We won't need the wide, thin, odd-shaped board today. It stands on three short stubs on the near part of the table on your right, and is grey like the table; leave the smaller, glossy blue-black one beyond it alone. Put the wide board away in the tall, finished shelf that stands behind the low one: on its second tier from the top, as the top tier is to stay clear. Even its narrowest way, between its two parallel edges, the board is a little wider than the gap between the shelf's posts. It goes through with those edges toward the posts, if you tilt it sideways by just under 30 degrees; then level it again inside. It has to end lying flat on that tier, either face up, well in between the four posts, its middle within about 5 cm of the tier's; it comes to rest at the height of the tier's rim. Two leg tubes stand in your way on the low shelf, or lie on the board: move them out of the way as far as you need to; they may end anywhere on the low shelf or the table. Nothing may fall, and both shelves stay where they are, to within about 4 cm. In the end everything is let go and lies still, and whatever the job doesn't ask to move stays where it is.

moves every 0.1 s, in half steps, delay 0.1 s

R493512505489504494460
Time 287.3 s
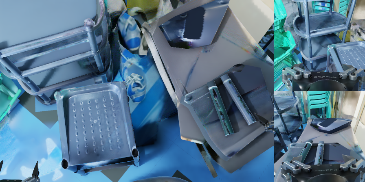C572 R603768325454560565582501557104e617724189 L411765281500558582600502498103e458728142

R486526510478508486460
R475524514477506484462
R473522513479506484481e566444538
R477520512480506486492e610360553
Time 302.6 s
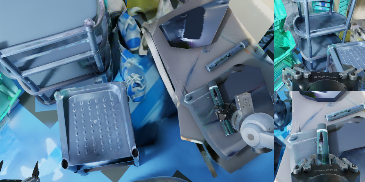C572 R574799331488588546596500527032e646677259 L411765281500558582600502498103e458728142

R502456500
R495440505
R493438507
R493462505
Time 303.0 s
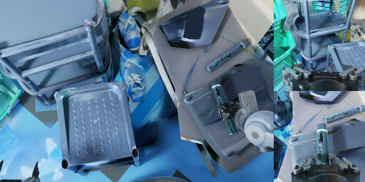C572 R575791330488589545596499527032e647676253 L411765281500558582600502498103e458728142

R495484505
R496496501
R498496502
R498496502
R497496504
R498498502
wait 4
R492500523500516500490
R486500544500532500490
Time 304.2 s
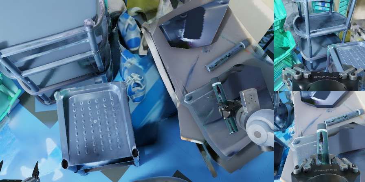C572 R574788331489588546597500524032e647676252 L411765281500558582600502498103e458728142

R480498555500534498490
R484500554500536498490
R483498558502536498490
R486500556502536498490
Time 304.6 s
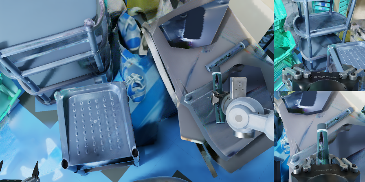C572 R570787341501588547600500497032e641677272 L411765281500558582600502498103e458728142

R486502554500536500490
R486502554500536500490
R488500557500536498490
R486502556500536498490
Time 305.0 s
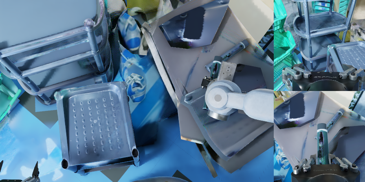C572 R566787352514588545596500470032e631678290 L411765281500558582600502498103e458728142

R488502557502536498490
R488502557500536500490
R488502555500538500490e437500558
R487500559502538498490e433502555
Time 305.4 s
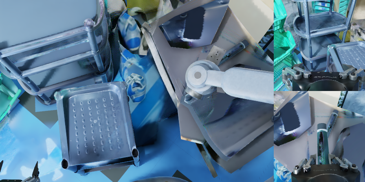C572 R563788362525589539584500446032e619680303 L411765281500558582600502498103e458728142

R489498559502538498490
R489500559500538500490
R490524553500536498490
R491544549500534498490
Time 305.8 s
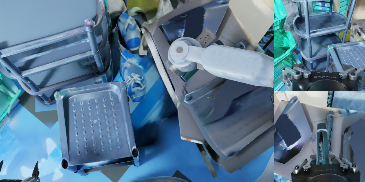C572 R559788373535588532567500426032e606682312 L411765281500558582600502498103e458728142

R500564524498520498490
R508568512500508498490e481552503
R508562499e492548497
R503554494
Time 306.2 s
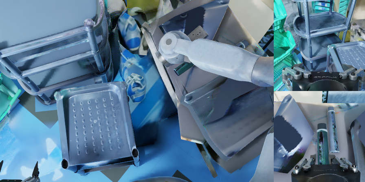C572 R558799378539588527558500419032e597690316 L411765281500558582600502498103e458728142

R502542500
R504536499
R504530499
R502520498
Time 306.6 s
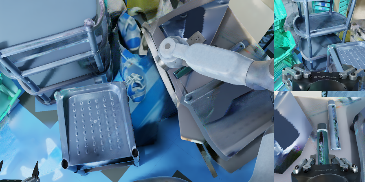C572 R558807378539588527558500418032e595695316 L411765281500558582600502498103e458728142

R502516498
R500516500
R500518498
R502516498
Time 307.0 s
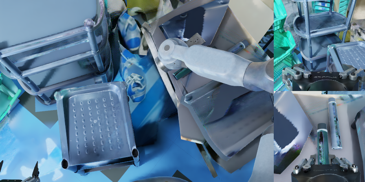C572 R558810378539588527558500418032e594697316 L411765281500558582600502498103e458728142

R502514498
R502514498
R500514498
R501508496
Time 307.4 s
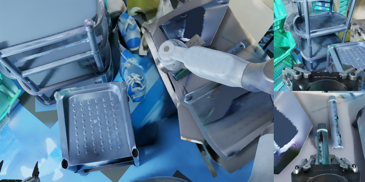C572 R558812378539588527558500418032e593698316 L411765281500558582600502498103e458728142

R500504498
hold
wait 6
R500500500500500500514
R500500500500500500514
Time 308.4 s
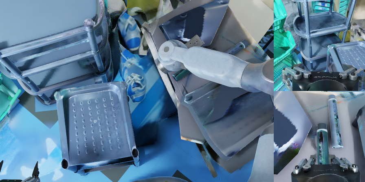C572 R558813378539588527558499418033e593699316 L411765281500558582600502498103e458728142

R500500500500500500510
hold
hold
hold
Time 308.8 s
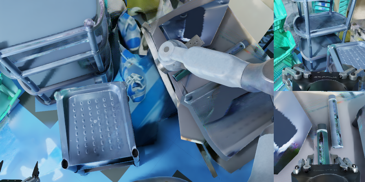C572 R558813378539588527558499418043e594698316 L411765281500558582600502498103e458728142

hold
R500452500
R500404500
R500376502506498503500
R501380494505496505500
R520406459513490508500
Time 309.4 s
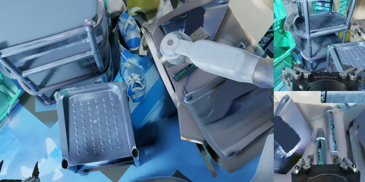C572 R559795377539588528558500418043e601689314 L411765281500558582600502498103e458728142

R534426435524486514500
R538464415520486514500
R526482423516484513500
R525490429516486511500
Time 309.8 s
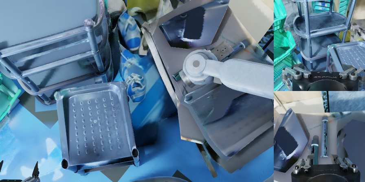C572 R567782367529586543563517424043e621682301 L411765281500558582600502498103e458728142

R520496447511492508500
R516500446509490508500
R526490446516490511500
R538496426516490511500
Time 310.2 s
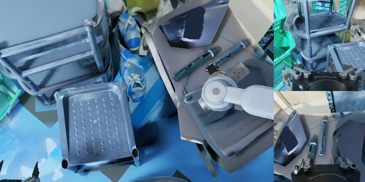C572 R572780357519581555567530432043e633680286 L411765281500558582600502498103e458728142

R520498447509492508500
R516500444509494508500
R521492443518492511500e535480409
R531502418516494513500
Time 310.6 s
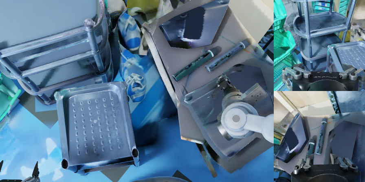C572 R577778347510575565569542441043e643679268 L411765281500558582600502498103e458728142

R516502448509498508500
R507504448510502510500
R501496441521502516500
R512510423514504515500e513530374
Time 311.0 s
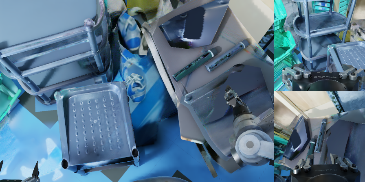C572 R581778337503568574566554448043e647677250 L411765281500558582600502498103e458728142

R496504430519508518500e501574338
R478504429524510523500e484588320
R479512439515510519500
R486508445515510517500
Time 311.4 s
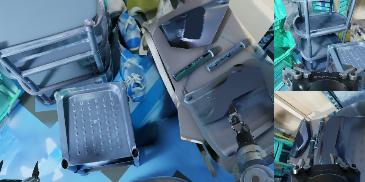C572 R581779322499557582556568453043e646686220 L411765281500558582600502498103e458728142

R488502441523512518500e445544356
R497516440513512517500e439538363
R496514444513512517500
R493506438521512518500
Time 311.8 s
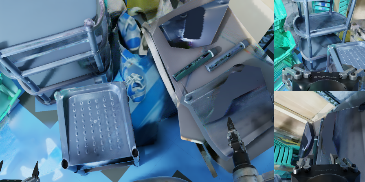C572 R578779312498545589544581460043e636694196 L411765281500558582600502498103e458728142

R495516440514510515500e416514389
R497518440512510512500e400512388
R497508436520512516500
R496516442514510515500
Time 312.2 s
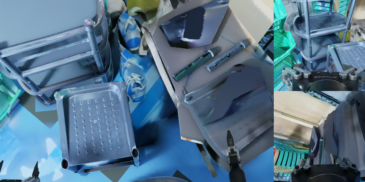C572 R576779300500531595531590470043e620697176 L411765281500558582600502498103e458728142

R494520442514510515500e410508435
R489514435521510518500e400514437
R500520443514510513500
R497542461512506512500
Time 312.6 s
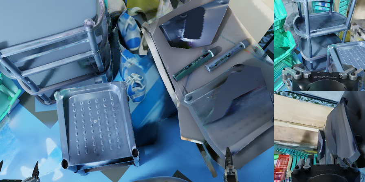C572 R574781288504519598518597481043e603700164 L411765281500558582600502498103e458728142

R492554468517506517500
R492566466514506515500
R494560479510502510500e501562527
R496550491509500508500e520554536
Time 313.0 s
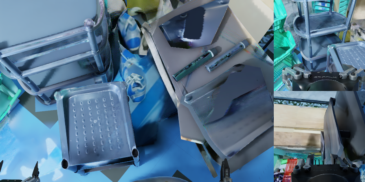C572 R573790281506508599507599492043e596709164 L411765281500558582600502498103e458728142

R492540497505498505500
R493532495503500505500
R497524495504500503500
R496520499504500503500e514526525
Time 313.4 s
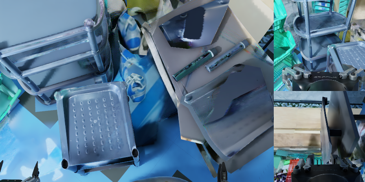C572 R573797280506504600503600496043e597717168 L411765281500558582600502498103e458728142

R498516500504500503500e520524526
R492514501
R494514499502500502500
R496512499503502505500
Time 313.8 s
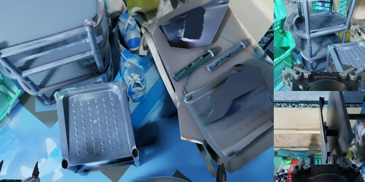C572 R573801279506502600502600498043e599721172 L411765281500558582600502498103e458728142

R496512499e505518515
R496508501e513512517
R495502503
R496500501
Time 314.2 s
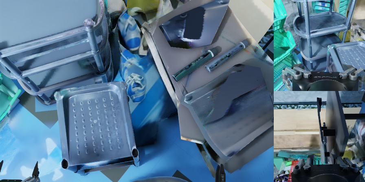C572 R573803279507501600500600499043e599723174 L411765281500558582600502498103e458728142

hold
hold
R497498504
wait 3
R501500531
R503500560
R504494556
R506494554
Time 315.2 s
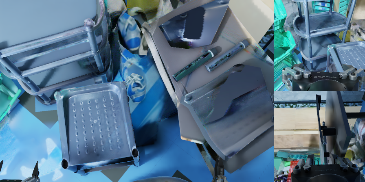C572 R572803286506501600500600499043e600726176 L411765281500558582600502498103e458728142

R505500564
R504494554
R504494554
R505500562502498500500e516522533
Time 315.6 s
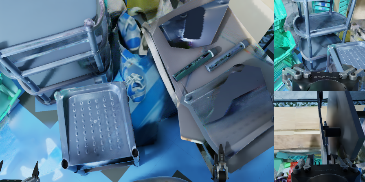C572 R573803297506501600500600499043e602729181 L411765281500558582600502498103e458728142

R506494556e515520531
R502498523500500500460
R500502500498500500460
R500500498500500500469
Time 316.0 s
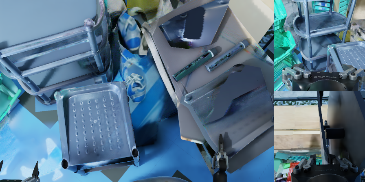C572 R574803305506500600500600500024e604732185 L411765281500558582600502498103e458728142

R500500498500500500485
R500498498500500500485
R500498500500500500485
R500468500
R500438500
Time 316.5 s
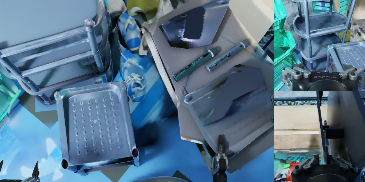C572 R574802304506501600500600499017e605731184 L411765281500558582600502498103e458728142

R500420502
R500420502
R500450502e500474478
R500480502e489492484
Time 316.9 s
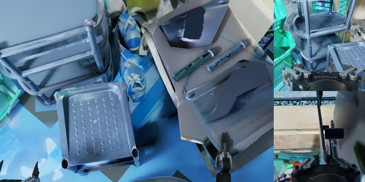C572 R573789304506501600500600499017e609724181 L411765281500558582600502498103e458728142

R504496501
hold
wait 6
R497484516500484500490
R497468530500468500490
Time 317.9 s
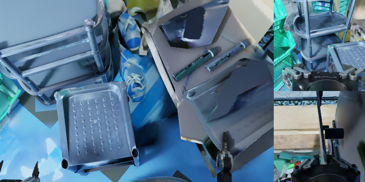C572 R573787305504501600499600499017e610721180 L411765281500558582600502498103e458728142

R503456539502462498490
R499458536502462498490
R496462534502462498490
R492464531500462498490
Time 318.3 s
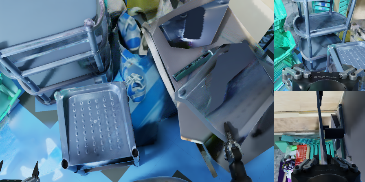C572 R573779312476500597500600500017e626712191 L411765281500558582600502498103e458728142

R477466524499462496490e551454554
R462468520499462496490e541462552
R445472510499466494490
R436478505499466492490
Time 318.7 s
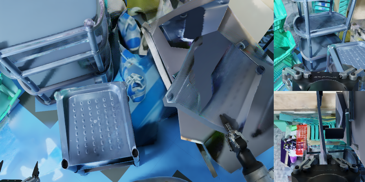C572 R566773316450502587503600499017e637703202 L411765281500558582600502498103e458728142

R451484499501478496490
R453486502501480496490
R439486499499474494490
R443482502501476494490
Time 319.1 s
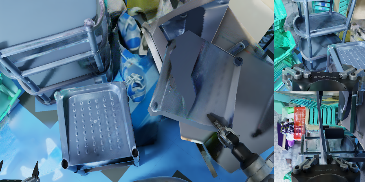C572 R555771316435506576507600499017e641700211 L411765281500558582600502498103e458728142

R443482502501478494490e509498530
R433484498499474494490e508500536
R441480501501476496490
R441482499501480496490
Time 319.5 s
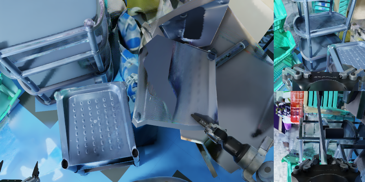C572 R542768315422509562512599500017e644698219 L411765281500558582600502498103e458728142

R434486496499480494490
R426480493501478494490
R454482498503486496490
R452486495501490496490
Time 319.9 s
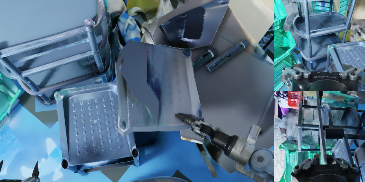C572 R529765314415513551517599502017e645700227 L411765281500558582600502498103e458728142

R438492493499488494490e492530509
R425480488501484496490e488540508
R452482497502492498490
R452484495502494498490
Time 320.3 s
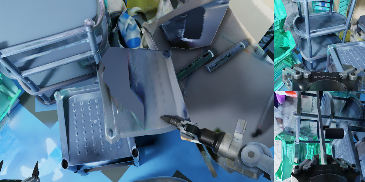C572 R518764312411518543521598504017e644705229 L411765281500558582600502498103e458728142

R439492489501494494490
R425484486503492494490
R448482493502494498490
R451482491502496498490
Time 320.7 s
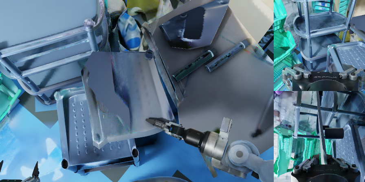C572 R506763309410521539526596506017e641712230 L411765281500558582600502498103e458728142

R439490487503496494490
R426482483503494496490
R450484493e472548497
R449486491502498500490e468550496
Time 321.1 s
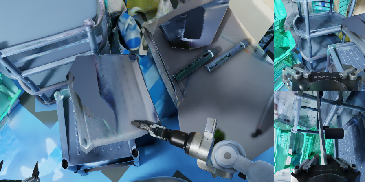C572 R495762307410525536529595508017e636722231 L411765281500558582600502498103e458728142

R437490489501498496490
R426482483501494496490
R451482489
R450486495502496498490
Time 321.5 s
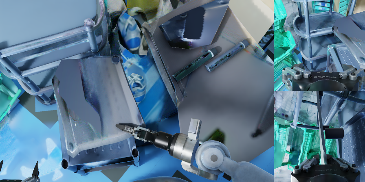C572 R483761304410528534533594510017e628733232 L411765281500558582600502498103e458728142

R436492496501496494490
R426484495503496496490e432568516
R450486497e450546507
R462490509500498500490
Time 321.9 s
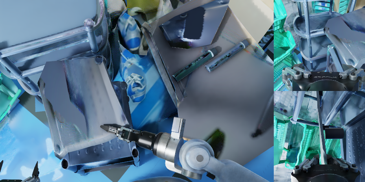C572 R471759303410531532536593512017e618743235 L411765281500558582600502498103e458728142

R468498521501498496490
R470494521
R475498516
R477500512500500498490
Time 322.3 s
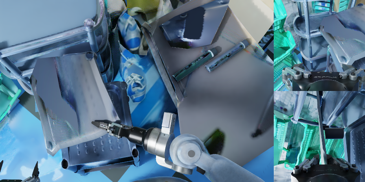C572 R465758306411532532537592513017e611749238 L411765281500558582600502498103e458728142

R482500511
R484498507
R488500508
R488500508
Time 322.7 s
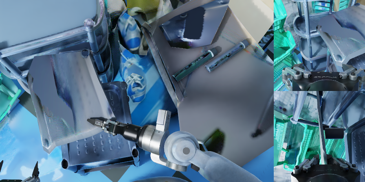C572 R462758308411533532538591513017e608751241 L411765281500558582600502498103e458728142

R487498506
R487498506
R491500503
R496500501
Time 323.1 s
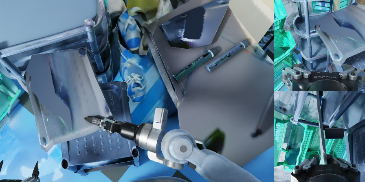C572 R460758309411533532538591513017e605752242 L411765281500558582600502498103e458728142

hold
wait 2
R490500523
R482502545
R479502561
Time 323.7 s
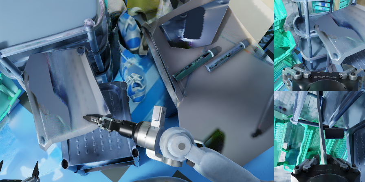C572 R459758312411533531538592513017e603753244 L411765281500558582600502498103e458728142

R479502561
R478502563500502498490
R478504567
R477502571503502496490
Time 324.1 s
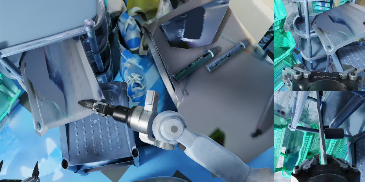C572 R454759324411533532539591513017e596756253 L411765281500558582600502498103e458728142

R479502573
R484500554
R484500556
R478500563500500498490
